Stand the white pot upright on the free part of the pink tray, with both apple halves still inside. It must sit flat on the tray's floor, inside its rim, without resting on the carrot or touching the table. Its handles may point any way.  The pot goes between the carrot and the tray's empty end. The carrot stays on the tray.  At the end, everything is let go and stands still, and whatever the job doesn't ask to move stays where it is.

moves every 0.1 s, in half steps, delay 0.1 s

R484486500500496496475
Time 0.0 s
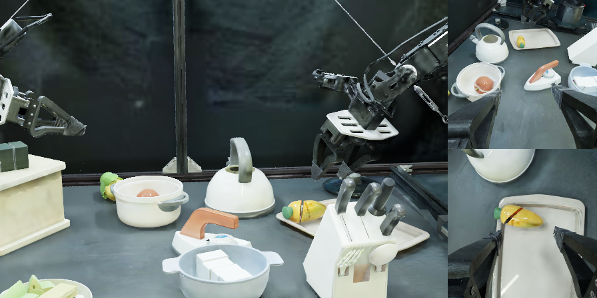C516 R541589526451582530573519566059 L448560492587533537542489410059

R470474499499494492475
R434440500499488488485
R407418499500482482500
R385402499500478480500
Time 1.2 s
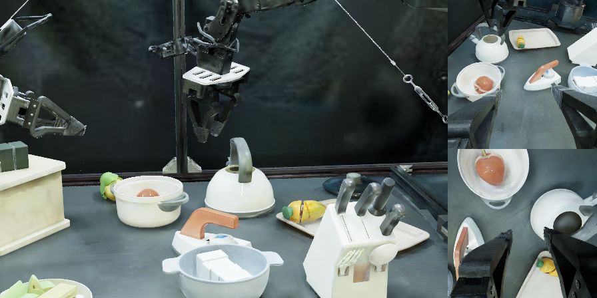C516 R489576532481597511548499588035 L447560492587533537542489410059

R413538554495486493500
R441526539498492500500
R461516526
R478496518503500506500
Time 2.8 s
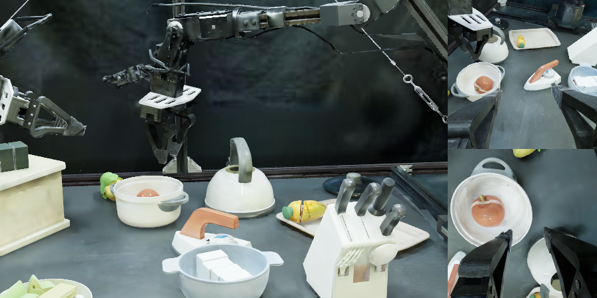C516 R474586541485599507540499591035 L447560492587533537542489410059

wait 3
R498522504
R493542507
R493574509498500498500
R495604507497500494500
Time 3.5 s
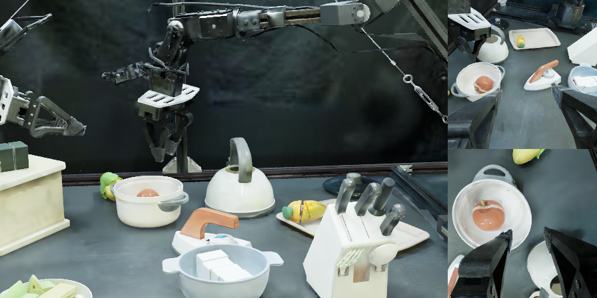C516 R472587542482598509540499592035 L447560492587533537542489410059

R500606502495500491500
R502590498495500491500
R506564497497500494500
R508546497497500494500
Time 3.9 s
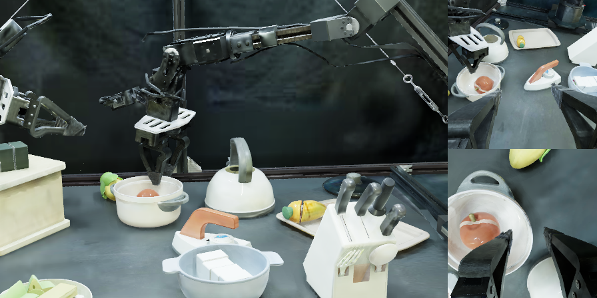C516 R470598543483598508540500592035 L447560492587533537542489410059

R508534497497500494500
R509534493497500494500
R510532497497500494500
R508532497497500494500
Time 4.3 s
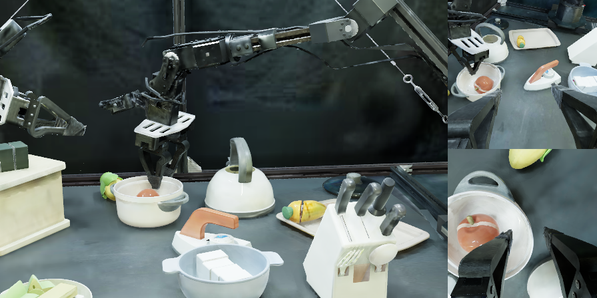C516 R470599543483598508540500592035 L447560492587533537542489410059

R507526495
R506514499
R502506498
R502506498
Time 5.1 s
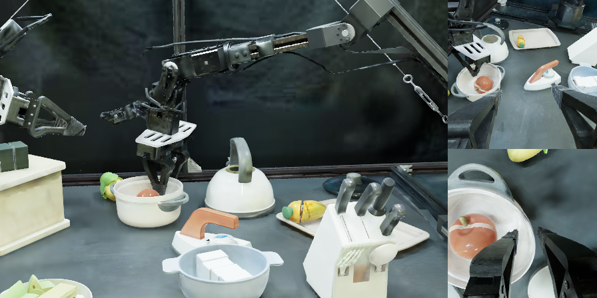C516 R472603542486599506540500592003 L447560492587533537542489410059

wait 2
R498494502
R498480500
R498462500
R500430500
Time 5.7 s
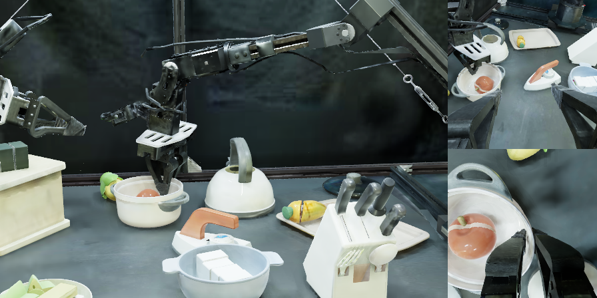C516 R472603542486599506540500591003 L447560492587533537542489410059

R500400502
R508398501505500507498
R516412500505500509498
R514442498503502506498
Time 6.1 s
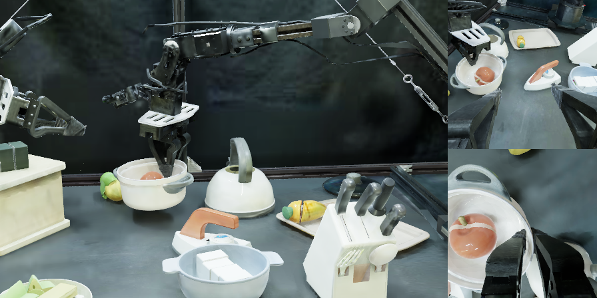C516 R474593542488599506540500591003 L447560492587533537542489410059

R508466501
R500476502
R500478502
R500478502
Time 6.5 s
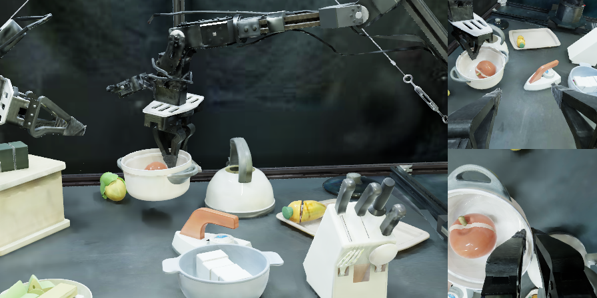C516 R476590541487599506540499591003 L447560492587533537542489410059

R498478502
R498482502
R500490502
R500494502
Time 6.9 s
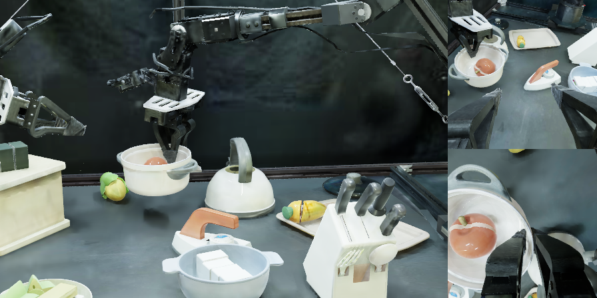C516 R475588542486599507541499591003 L447560492587533537542489410059

hold
hold
hold
R507484489500498500498
R515470478500496500498
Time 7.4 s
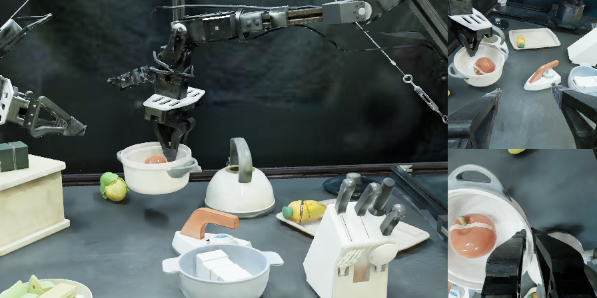C516 R476587542485599507541499591003 L447560492587533537542489410059

R527438455500492500498
R538418434500488500498
R549406411500486500498
R556406398498484498498
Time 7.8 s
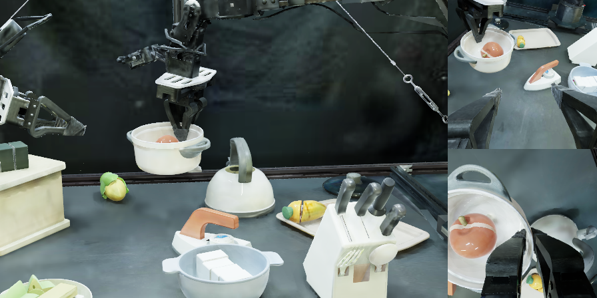C516 R483573534484598507538499592003 L447560492587533537542489410059

R585442411498484496498
R613478431498484496498
R631512465498486498498
R639530486498486498498
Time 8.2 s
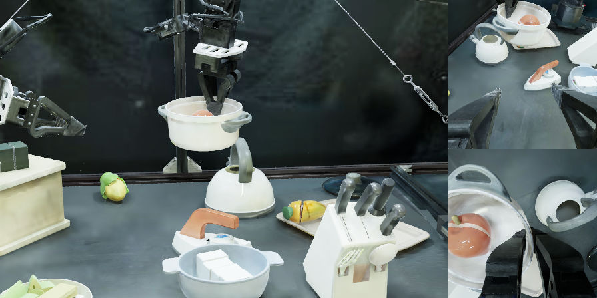C516 R497564522483598506530499595003 L447560492587533537542489410059

R640550504498488496498
R640562510498490496498
R636574508496488496498
R634580506496488496498
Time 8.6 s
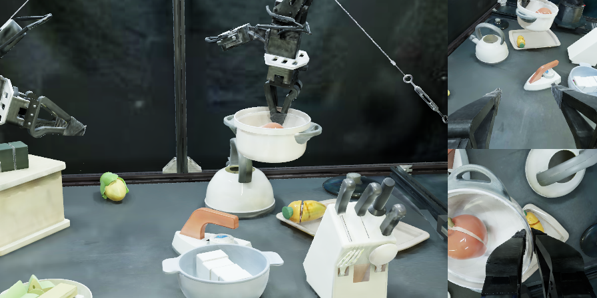C516 R525570523482598505522499598003 L447560492587533537542489410059

R631586503496490496498
R627588503497490494498
R601596500495492493498
R577600499495494493498
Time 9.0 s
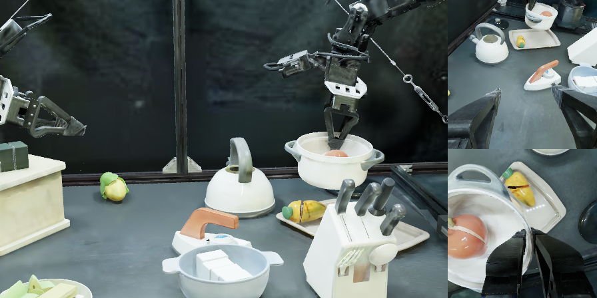C516 R544580525481598505516498599003 L447560492587533537542489410059

R545588495495498495498
R527576493495500495498
R513556491493500493498
R509540491493498491498
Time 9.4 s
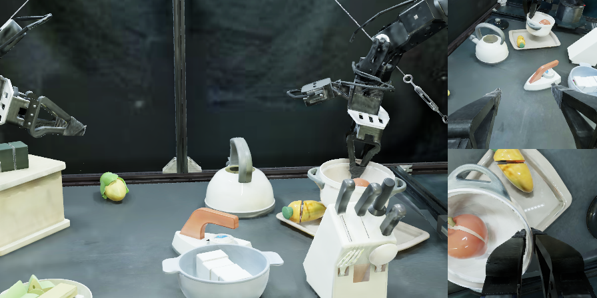C516 R552591526480598506515497599003 L447560492587533537542489410059

R507528491493498491498
R507526491491498491498
R507528489491498491498
R509526489493498491498
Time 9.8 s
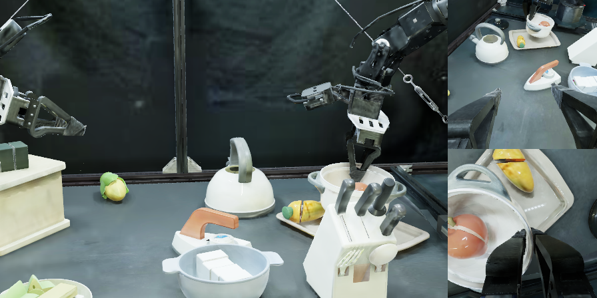C516 R552592525480598506514497599003 L447560492587533537542489410059

R507520491495500493498
R504512496
R500506496
hold
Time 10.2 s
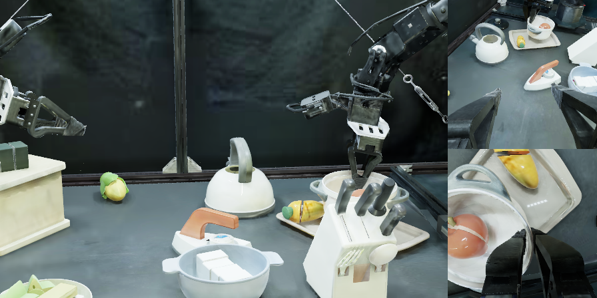C516 R553595525483599503514499599003 L447560492587533537542489410059

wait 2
R500510500
R500520500
R500526498
R502528498
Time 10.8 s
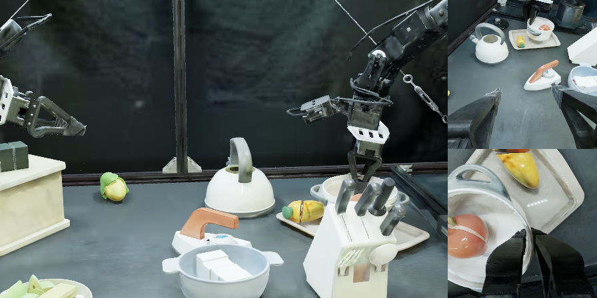C516 R553597525483599503515499599003 L447560492587533537542489410059

R500522498
R500516498
R500510498
hold
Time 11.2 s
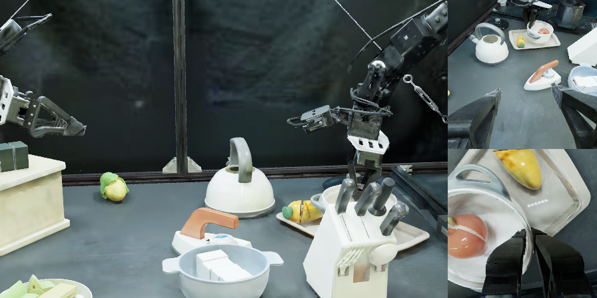C516 R553601525483599503515499599003 L447560492587533537542489410059

hold
hold
R498500500498498500529
R500502498498498500529
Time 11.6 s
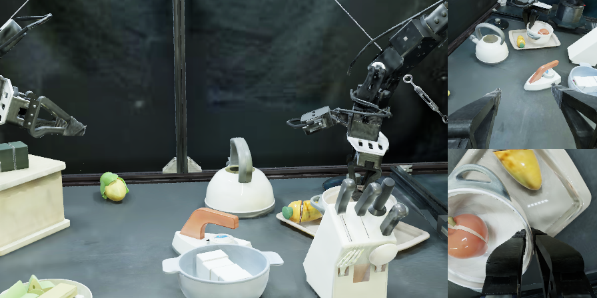C516 R553601524483599503514500599010 L447560492587533537542489410059

R500498500500500500521
R500498502500500500505
hold
hold
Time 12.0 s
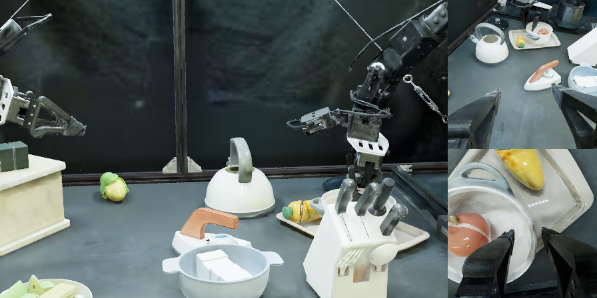C516 R553601524484599502514500599030 L447560492587533537542489410059

hold
R502478500
R504456502
R506426503
R505406505
R505418507
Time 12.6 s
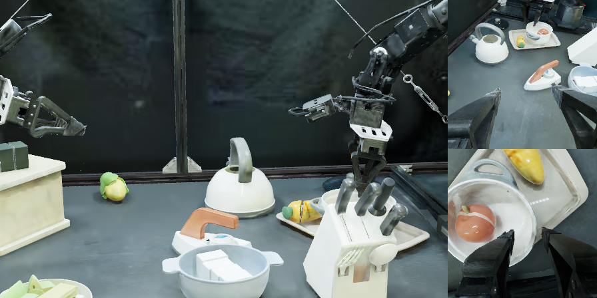C516 R554592523484599501513501599030 L447560492587533537542489410059

R503436506
R501464506
R499482506
R497490506
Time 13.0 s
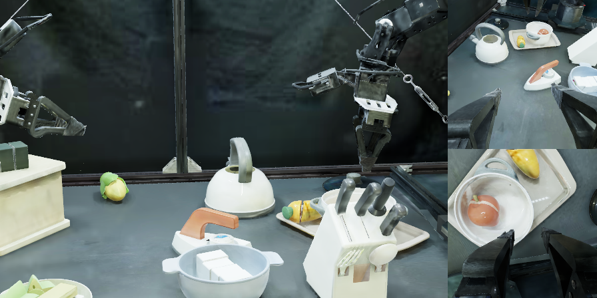C516 R555585523484599501513501599030 L447560492587533537542489410059

R497492510
R497492510
R497492508
R499494506
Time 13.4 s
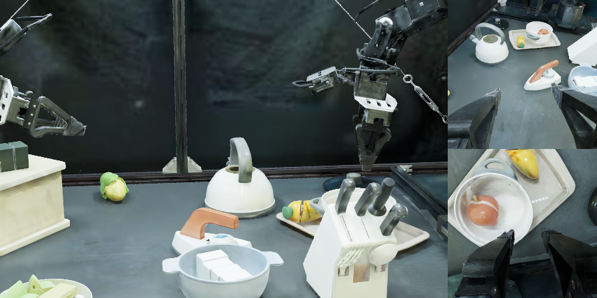C516 R555584523484599502513501599030 L447560492587533537542489410059

R498496504
hold
hold
hold
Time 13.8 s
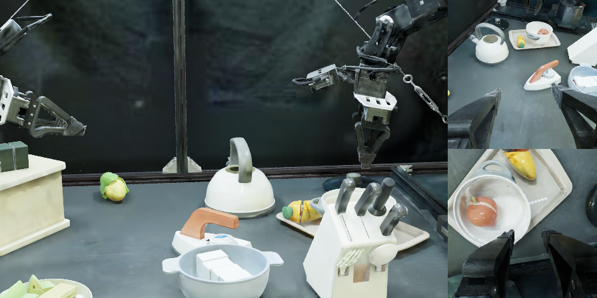C516 R555584524484599502514500599030 L447560492587533537542489410059

hold
hold
hold
hold
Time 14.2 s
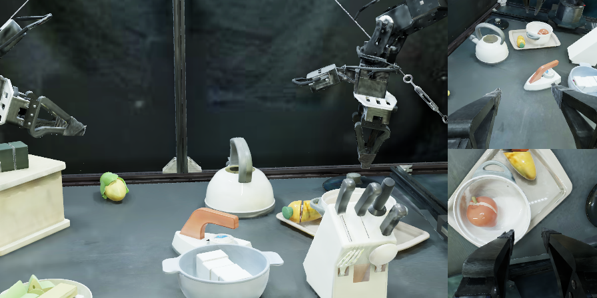C516 R555584524484599502514500599030 L447560492587533537542489410059

hold
hold
hold
hold
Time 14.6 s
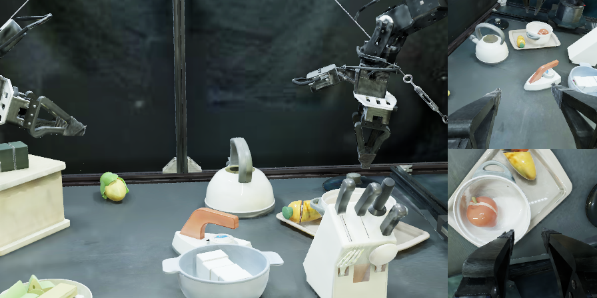C516 R555584524484599502514500599030 L447560492587533537542489410059

hold
hold
hold
hold
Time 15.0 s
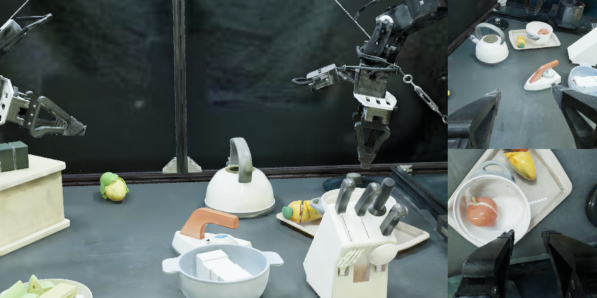C516 R555584524484599502514500599030 L447560492587533537542489410059

done
